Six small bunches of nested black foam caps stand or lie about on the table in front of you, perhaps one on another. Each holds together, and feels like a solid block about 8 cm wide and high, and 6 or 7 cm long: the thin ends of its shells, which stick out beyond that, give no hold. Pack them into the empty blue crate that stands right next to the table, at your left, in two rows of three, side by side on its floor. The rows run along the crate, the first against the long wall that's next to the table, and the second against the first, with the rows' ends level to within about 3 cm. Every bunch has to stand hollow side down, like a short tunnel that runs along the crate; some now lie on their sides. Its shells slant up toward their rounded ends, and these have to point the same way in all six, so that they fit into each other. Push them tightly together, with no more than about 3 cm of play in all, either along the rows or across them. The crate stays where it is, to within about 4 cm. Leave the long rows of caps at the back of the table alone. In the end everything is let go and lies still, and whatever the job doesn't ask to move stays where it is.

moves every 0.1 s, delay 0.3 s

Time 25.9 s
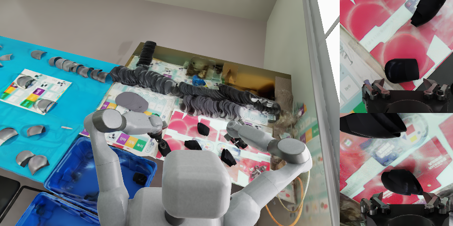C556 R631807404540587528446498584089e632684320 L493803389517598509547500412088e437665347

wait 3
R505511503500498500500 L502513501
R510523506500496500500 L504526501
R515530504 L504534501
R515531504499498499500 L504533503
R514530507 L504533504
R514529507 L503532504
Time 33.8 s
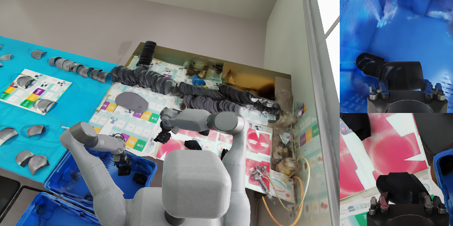C556 R491798398480597511444498417060e572672350 L428842358499598481400500504066e408686341

R483521496503483508490 L501526501500512500490
R487523496502484508490 L500526500500512500490
R493525497501485509490 L500525500500510500490
R495525498501485510490e516534506 L501525501500509500490
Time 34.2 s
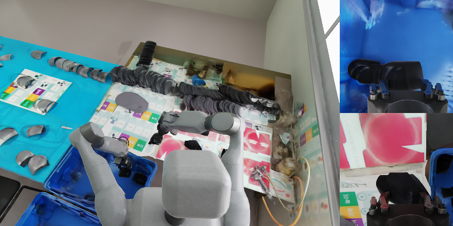C556 R482804397467594509469498405060e571677352 L428853358495598481402499522066e413695345

R500526499500488508490e517536505 L502524501500505500490
R499522499499492507490 L503521501
R498517499500494505490 L502516501
R499510499500497503490 L502509501
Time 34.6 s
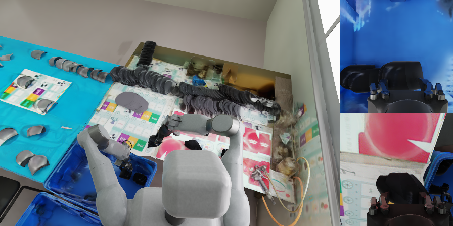C556 R480813397455589503491498400060e574686354 L428862357493598482406499533066e417702348

R500510499e509518501 L505507502
R500509499e510520500 L507507502
R497508498 L507506501
R498507499 L505505501
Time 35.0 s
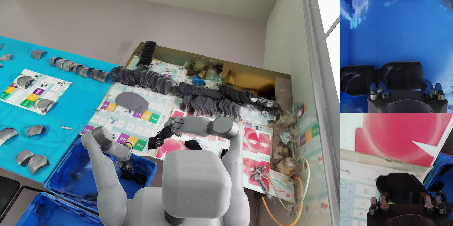C556 R480818397451587501497499400060e576693355 L428867358493598482406499533066e419707349

R498507500 L505505502
R498507499e505514500 L506506501
R498507498e506516500 L506506501
R497504498 L504504501
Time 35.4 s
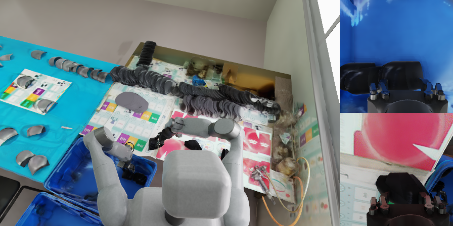C556 R480821397451587500496498400060e578698355 L431869358493598482406499533066e420709349

R498501499 L502502501
R498500499
R498499499
R498499499
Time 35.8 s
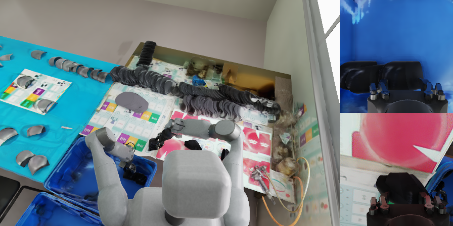C556 R480823397451587500496498400060e579702355 L432870359493598482406499533066e421711350

R498500499
hold
hold
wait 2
R500499500500500500530 L500500500500500500514
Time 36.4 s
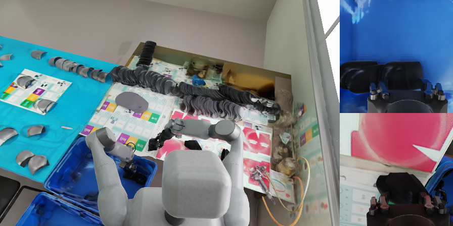C556 R479823397450587500496498400060e579702355 L432870358493598482406499533066e421711350

R500499499500500500530 L500500500500500500513
R504488499500500500527 L500487500500500500511
R508477499500500500510 L500475500
R514466500500502501500e526483492 L501462501501502499500
R520463499500504501500e532481489 L500456499502505499500
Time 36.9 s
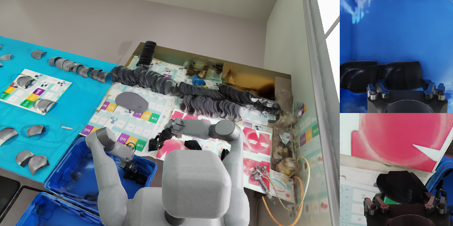C556 R480822396450587500496497400088e581700355 L432869358493598482406499533077e420708350

R526473497501510502500 L503457502505511498512
R529483496501516502500 L506461504507515496512e483462487
R521494492499511501500 L504476500504510497508e486478489
R521495492500511502500 L505477501504509496500
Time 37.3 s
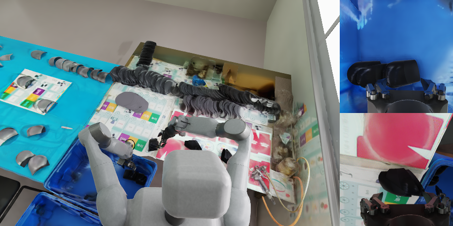C556 R487809396449586504489498401089e591696352 L433853360493599487409499541080e417696348

R525494494501516502500 L508471506506514495500
R521497492500512501500 L506477505505509496500
R520498492500511502500e521496487 L507478504504510496500
R525498492501515502500e524496483 L508472506505514495500
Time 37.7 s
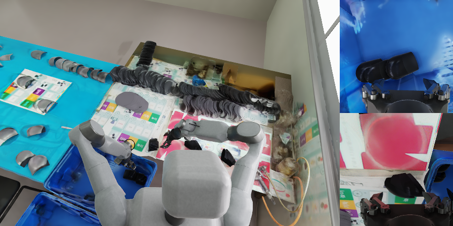C556 R496808394450585515469498405089e603694347 L435842362497600497418499557088e413685344

R523500491500511501500 L506477506504510496500
R522500491500511501500 L508479506504510496500
R527500493501516501500 L512474509505514494500
R520500491500511502500 L509479509504509495500
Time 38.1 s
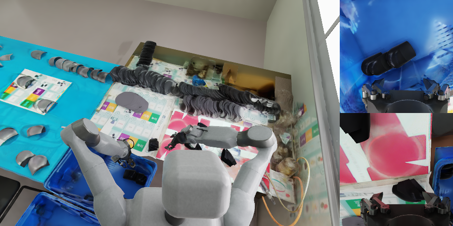C556 R504807392451584523454498411089e613694341 L438833365502600503427499569088e411675339

R520501489500511502500 L509482510503509495500
R526501492501516501500 L514478512503514493500
R519503489499511501500 L510482512503510495500e491492490
R520502489500511502500 L509485515503510496500e491496491
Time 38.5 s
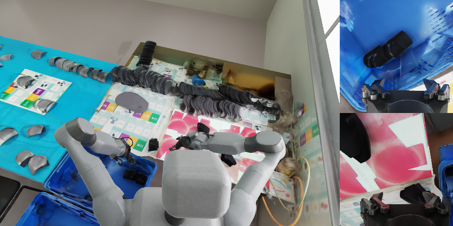C556 R513806391455582534438499421089e620696335 L443825369510599508440500580088e409669336

R527501492501516502500 L517483517503513493500
R532504486500519502500 L521479525505515492500
R533504486501519501500 L520481525504515492500
R533505484501519501500 L521483525503515492500
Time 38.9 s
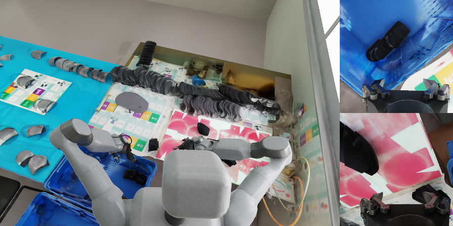C556 R523806389461581544423498436089e627699329 L448817374521597509455501589088e408667333

R532505484500519501500 L521485527503515492500
R530505485500517501500e509505488 L520489524502515492500
R525504488501514501500 L517491522502513493500
R521504489500511500500 L513493518501510495500
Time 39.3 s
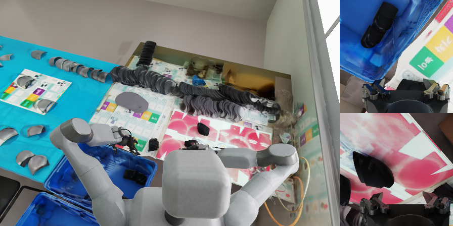C556 R536807386474579556409498460089e633702323 L457810384534594507476501597088e409667334

R516504490500509500500 L510495515501508496500
R513502492500507500500 L509497512501507497500
R510503493500506500500 L507498509500505498500
R508502495500505500500 L506498507500504498500
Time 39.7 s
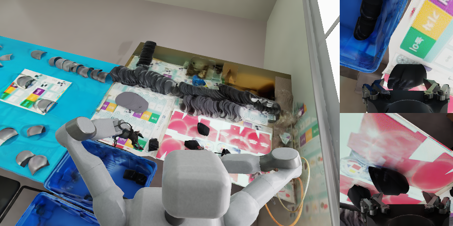C556 R545807383483577561403498476089e635704320 L463807391543590503492501600088e411671338

R506503494499503500500 L504498506500504498500
R505502495499503500500 L503498505500504498500
R506501496500504500500 L504498505500503499500
R505501496500503500500 L504499505500503499500
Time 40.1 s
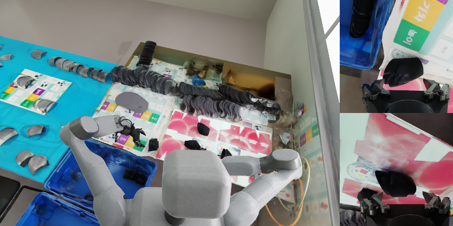C556 R548808382487577562402498483089e636705319 L466806394546589500498501600088e413673340

R504501496500503500500 L504499504500503498500
R503500498 L501499502
R500500498
hold
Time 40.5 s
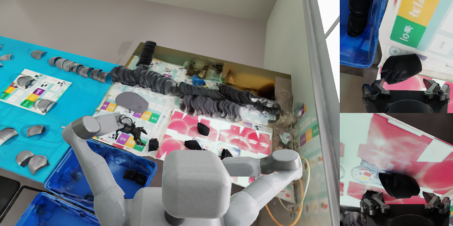C556 R551808381491577563401498488089e636706319 L467806396548588498502501600088e414675341

hold
hold
hold
hold
hold
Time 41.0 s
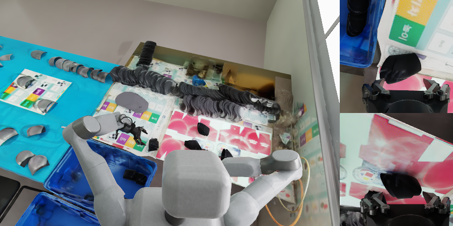C556 R551808381491577563401498489089e636706319 L467806396548587498503501600088e414676342

R499511508 L504513500
R498521516 L509525499500499500500
R498527521 L513532497
R497527521 L515530498
R497528522 L516529500
R498527521 L515527500
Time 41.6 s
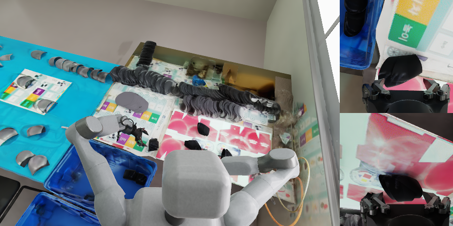C556 R550814386491577563401497489089e633708322 L470813396549587498502501600088e416680344

R499518514 L509518500
R499507505500501500460 L503507500500499500460
R499501501500501500460 L501501502500499500460
R499501501500500500460 L501500501500499500460
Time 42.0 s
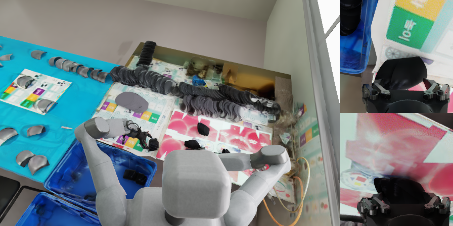C556 R550824393491577563401498489089e629712327 L476823395549587498502501600088e420686348

R499501500500499500460 L501500501500500500460
R500501500500500500460 L500500500500500500460
R500501500500500500460 L500500500500500500460
R500493500 L501493500
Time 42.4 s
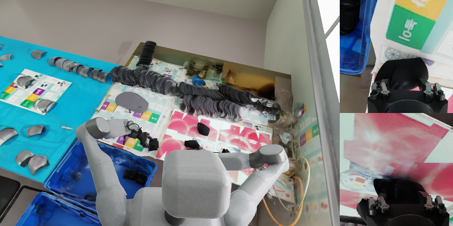C556 R549824393491577563401497489066e628712328 L476823396549587499502501600061e420687348

R500485500 L500485500
R500472501 L500473500
R500462503 L499466500
R500472503 L499477500
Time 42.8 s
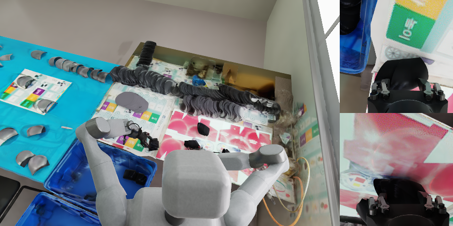C556 R549822393491578563401498489066e629711327 L477820396549587498502501600061e420685347

R500487504 L499492500
R501498501 L498501498
L498501499
L498501499
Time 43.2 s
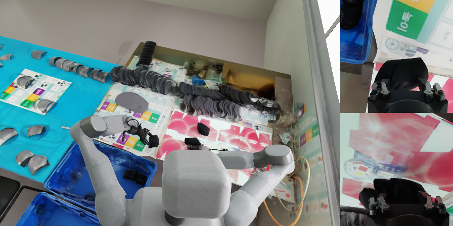C556 R549813393491577563401497489066e631707325 L477812396549587499502500600061e418679345

L498501499
hold
hold
hold
hold
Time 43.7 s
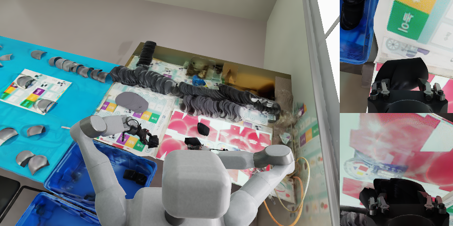C556 R549813394491577563401497489066e630707327 L476812396549587499502501600061e418677344

R496492500494506500490 L492490496500496505490
R491483500488511500490 L483480492500491509490
R477477508488512501490 L478479490501490509490
R472481510488512501490 L474487485500491509490
R469488508487512502490 L471494483499491508490
R468490509488512503490 L471494485499491507490
R472493508489511503490 L470496485499491507490
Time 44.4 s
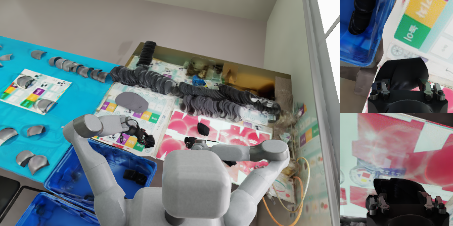C556 R546808391502589546400498509066e623705333 L467806392536593504488501599061e416668339

R475495507490510503490e471489521 L470496486499491507490
R477497505490510503490e473487518 L470497485499491506490
R479495507491510503490 L470497486499491505490
R479497506491510504490 L470498486499491504490
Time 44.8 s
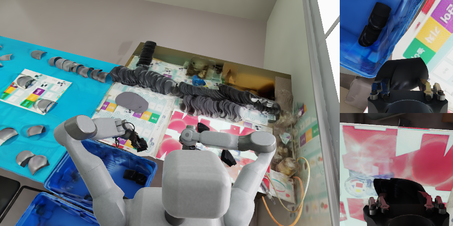C556 R535806392505596528403497526066e612703342 L455805385525597506475501597061e413661333

R478498506491510505490 L470498487499491504490e481496482
R479500504491510505490e477492512 L470499486499490503490e478499480
R478500503491510505490e477488511 L471500486500491502490
R481498506492510504490 L470501486500491502490
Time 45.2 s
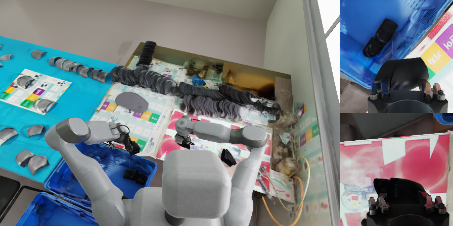C556 R527805393503599514408497540066e603701347 L443804379518598507462501592061e408658327

R481499506491510505490 L470502486500490502490
R479500504491510506490 L470504487500490501490e473508477
R479501503491510506490e483499507 L470506487500491501490e469513474
R478501502492510507490e484497506 L472510489500491500490
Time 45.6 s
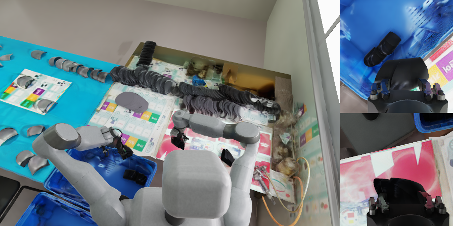C556 R519804393497600500415498553066e596700351 L431805373514599508449500586061e400659319

R482501506493510506490 L474512490501491500490
R481501505492511507490 L474517490501490499490e474521478
R480502503492511508490 L476520491501490499490e471527475
R479503502493510508490e492506503 L479524494502490498490
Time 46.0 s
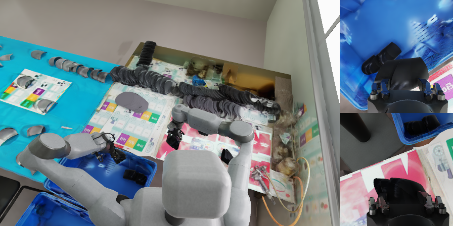C556 R511804394487598489424497565066e591702352 L419809367512599510439500579061e390664311

R479503502493510508490e492505503 L482525496503491498490
R482504503493510507490 L485529495503491498490
R481504503493511508490 L487531496503490498490e481536482
R479505502493511509490 L492532498504490497490e481540481
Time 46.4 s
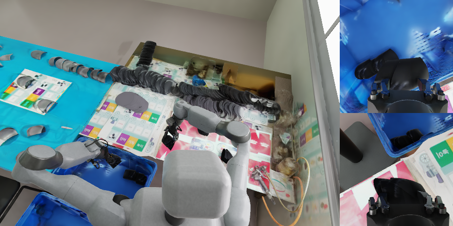C556 R503804394473594480435497576066e588705353 L411819364514598514428500570061e382674303

R479505502494510510490 L494532500505490496490
R480506502495511510490 L496532502505491497490
R481506502494511510490 L496534501505490497490
R483507502494511510490e504515497 L498534501506491496490
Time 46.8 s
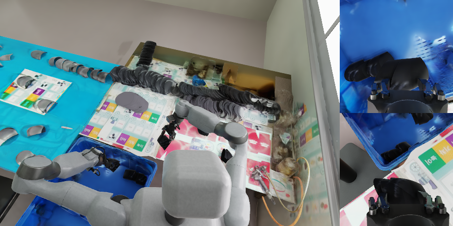C556 R495805395459588476447498585066e588710353 L408832362516597521419500559061e376687298

R483509502495511510490e505516496 L498534500506491496490
R486512501496510510490 L497534500506490497490
R485513500496510510490 L498534501507491497490
R486514500496510510490 L499535500508492497490
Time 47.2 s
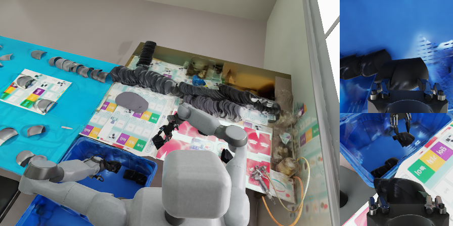C556 R486806396443579478461498592066e589717352 L408845362517593531412501547061e376698301

R487514499496509510490 L498534500508492497490
R493511498497506506490 L499522499504495498490
R496512499498505504490 L499518500
R496510501499505505490 L502517505
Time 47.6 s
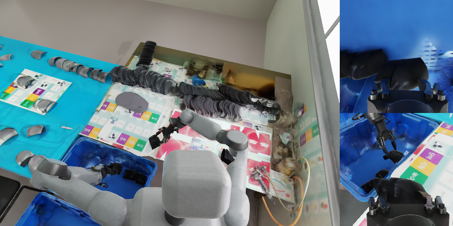C556 R481811396430569483474498596066e592724349 L408858363517588544406501535061e378708308

R496513499498504504490 L504518504
R498510499499503503490 L502513502e504513503
R498509501 L503509503e502510501
R499510500 L505506504
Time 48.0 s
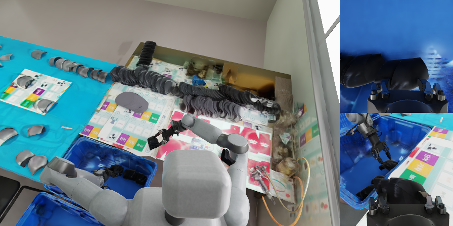C556 R479815396425565485480499598066e594730347 L408866362517588545406501533061e381715312

R500510500 L505505504
R499509499 L506504505
R499509499 L505504504
R499510499 L505504504
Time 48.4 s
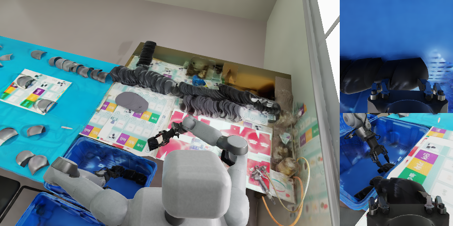C556 R479818397424563486481498598066e593732346 L409869362517588545406501533061e383719313

R500510499 L505503504
R500508499 L503502504
R500505499 L502501503
R499503499 L501500503
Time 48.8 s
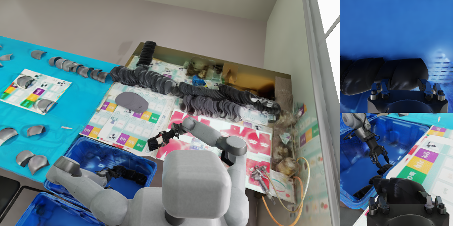C556 R479820397424563487481498598066e593733346 L411871363517588544406501533061e384720315

R499503499 L501499503
R499503499 L501499503
R500503500 L501499503
R500502500 L501499503
L501500502
hold
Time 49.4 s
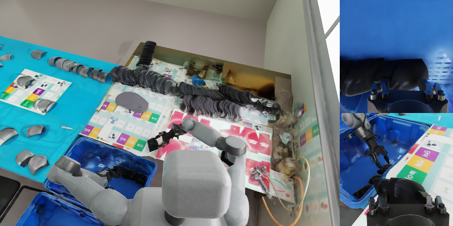C556 R479821397424563487481498598066e592734346 L411871363517588545406501533061e384721315

hold
hold
hold
R500499500500500500525 L499500499500500500514
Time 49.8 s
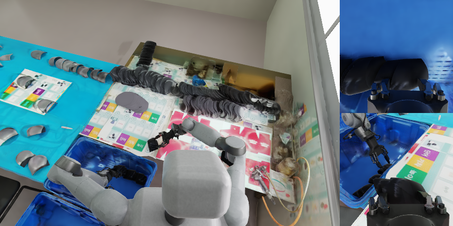C556 R479821396424564487481498598066e592734346 L412871364517588545406501533061e384721315

R500498500499500500525 L499500498500500501513
R506488501500500500522 L500488498500500501511
R512478503500500500507 L501476498
R521469506501500499500 L502461501500502499500
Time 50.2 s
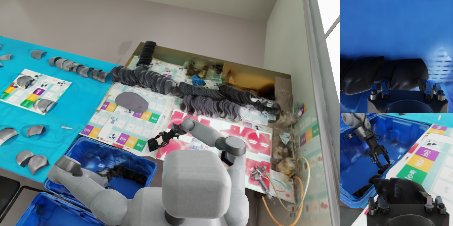C556 R479821396424564486481499598082e593733346 L411871364516588545406500533069e383719314

R526465509501499498500 L505453501499504499500
R527473509502496494500 L511455504499507500500
R527483511503493490500 L517461506499510500500e486478471
R521490508503493490500 L516471506499509499500e490487476
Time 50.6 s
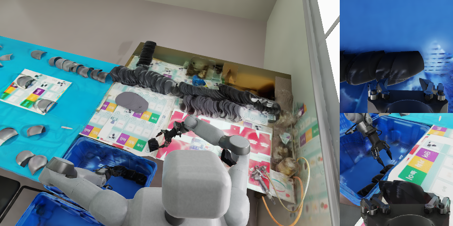C556 R485813397426565485479500598089e596728346 L411857364517588544407500536072e379711308

R520492509504494490500 L515472508499508499517
R523494508504493489500 L518469509499510500517
R520494508504494491500 L516472509500508500512
R520494509505493491500 L517474507499508500500
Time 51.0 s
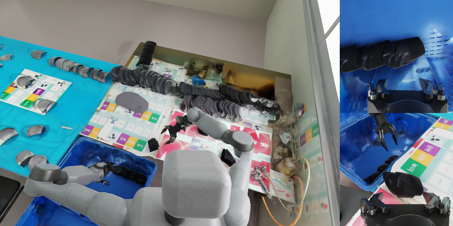C556 R495808399437575481470499595089e597720348 L416845365522590539412500548076e375703298

R524496507505492489500 L520473506498510501500
R520495508504494490500 L518474509500509501500
R521495508505493490500 L518475509500509500500e499495494
R525497508506491489500 L520474507499510500500
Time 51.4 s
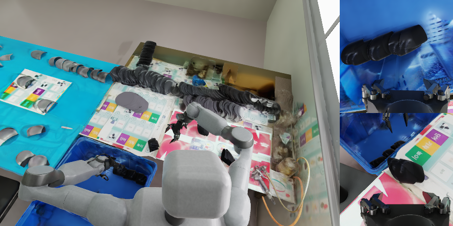C556 R504808402451585480460498592089e595714350 L423834369525591534420500559088e373699294

R520497507505493492500e494479503 L517477509500508500500
R521497507506493491500e495477503 L519478510500509501500
R530498508507491487500 L522476510499511502500
R518496505505493492500 L517482509500507501500
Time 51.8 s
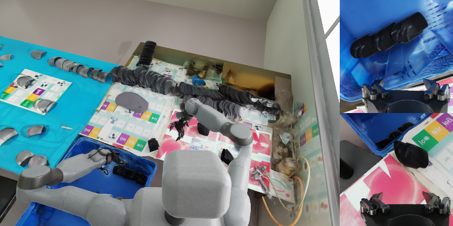C556 R513807405464591482451498587089e593707352 L429824372529591530427500569088e374696294

R518496505506493492500 L515485508500506500500
R527498507508491489500 L517486506498508501500
R532497509510490488500 L522482512499509501500
R533497509510490488500e503475497 L522483513500508501500e509492518
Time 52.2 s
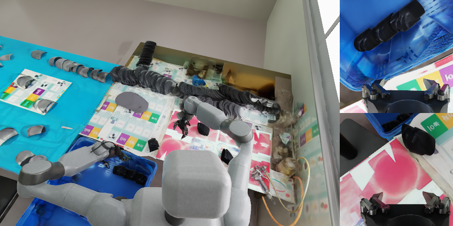C556 R522807408479597487442498581089e592700352 L436818375531592525435501576088e375692299

R534497508510489488500e504475496 L522487511500508501500e510494518
R535497509511489488500 L522488511500509501500
R532497508511489489500 L522490511499509502500
R534498507512490489500 L523490512499509502500
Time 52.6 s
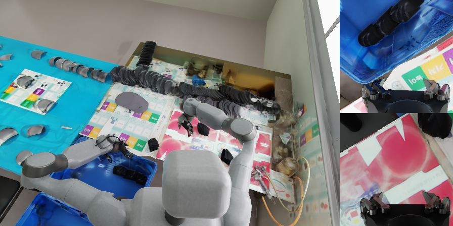C556 R535807412497600500430497571089e593693351 L445811380532592521445500584088e379688306

R534497507512490490500 L524492512499509502500
R534498506512490491500 L523493512500508501500
R534498507512490491500 L524494512500508501500
R532499504511490492500 L523495511499508501500
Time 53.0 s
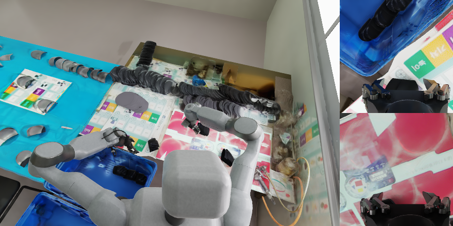C556 R548807416510598519419497559089e597687348 L454807385532593515457500590088e385684316

R521499501507494495500 L515496508499505501500
R515499500505497497500 L512498507500504501500
R511498503505497498500 L513500506500505501500
R511499501504497498500 L515499506500505501500
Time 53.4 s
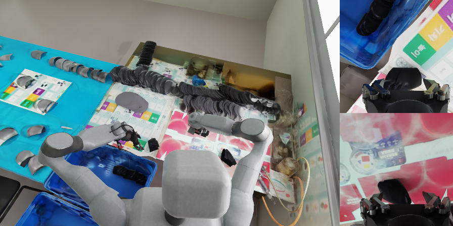C556 R560807419517592535412498548089e602683345 L462805389532594512466500594088e392682324

R509499501503497499500 L511499506499504501500
R507499501503498499500 L509499504499503500500
R506499501 L507499505500503500500e504503505
R504499500502499499500 L506500503
